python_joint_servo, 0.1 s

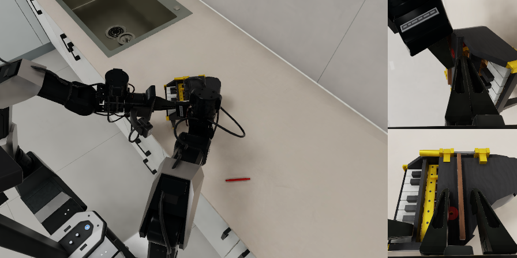R joints 25 119 -84 -11 19 -9, 483 -61 121, 65 67 -36, 72 -70 0, 22. L joints -42 118 -75 -30 1 93, 419 -42 116, 70 -66 -28, -20 19 -96, 0. Camera 96 -385 750, 40 33 -85, 63 -77 -1
right.servo_j([0.430, 2.078, -1.472, -0.199, 0.332, -0.155])
right.gripper.move(0.022)
left.servo_j([-0.726, 2.066, -1.301, -0.518, 0.009, 1.618])
left.gripper.move(0.000)

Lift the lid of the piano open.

right.servo_j([0.432, 2.082, -1.476, -0.195, 0.322, -0.149])
right.gripper.move(0.023)
